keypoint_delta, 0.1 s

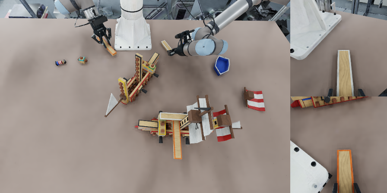R -221 670 681, 34 85 -41, -76 0 -65, 31. L 214 683 666, -34 72 61, 87 0 49, 47. Camera 704, 4 91 42, 100 -5 0

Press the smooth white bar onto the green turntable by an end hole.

R476451489457503469500503515 L500500500496500498504500502
